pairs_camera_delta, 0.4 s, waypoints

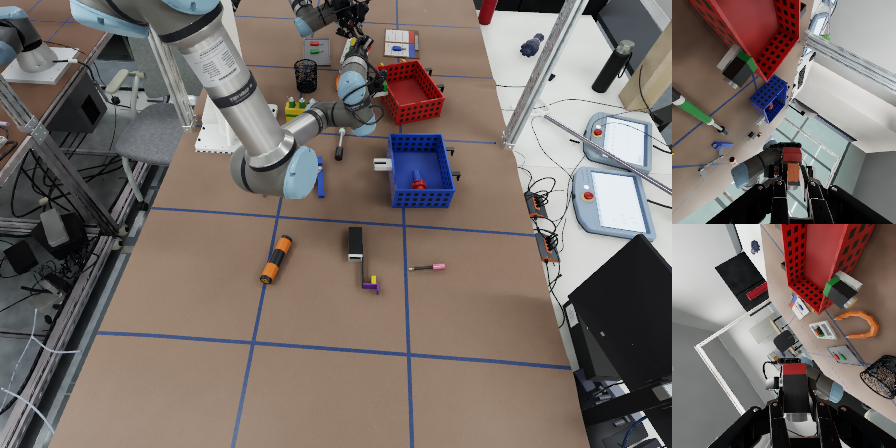R 74 -583 1297, 10 -71 69, -59 52 62, 35. L 74 -638 1343, 33 86 -39, 59 -51 -62, 21. Camera 1014, 1 -58 -82

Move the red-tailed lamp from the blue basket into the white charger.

R: position x=+0 y=+1 z=+0 rotation rx=+0.0 ry=+0.1 rz=+0.1 grip=-35 | L: position x=+17 y=+43 z=-19 rotation rx=+0.8 ry=+0.2 rz=-0.2 grip=+33
